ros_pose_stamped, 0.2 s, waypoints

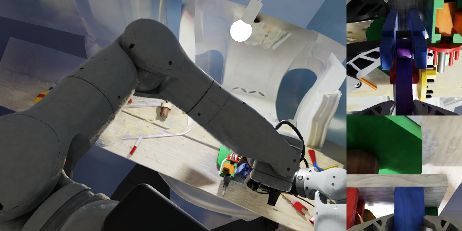R 312 -78 97, -20 68 -70, -96 -29 0, 22. L 345 -53 169, 25 8 -96, -28 96 0, 11. Camera 78 26 972, 27 19 -94, 59 -81 0
right_pose: {position: {x: 0.3122, y: -0.0776, z: 0.0967}, orientation: {x: -0.742, y: 0.550, z: 0.308, w: 0.230}}
right_gripper: {position: 0.0219}
left_pose: {position: {x: 0.3452, y: -0.0526, z: 0.1686}, orientation: {x: -0.139, y: 0.981, z: 0.021, w: 0.133}}
left_gripper: {position: 0.0113}

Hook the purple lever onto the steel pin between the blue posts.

right_pose: {position: {x: 0.3121, y: -0.0775, z: 0.0966}, orientation: {x: -0.745, y: 0.546, z: 0.309, w: 0.228}}
right_gripper: {position: 0.0000}
left_pose: {position: {x: 0.3376, y: -0.0545, z: 0.1613}, orientation: {x: -0.138, y: 0.981, z: 0.022, w: 0.134}}
left_gripper: {position: 0.0000}
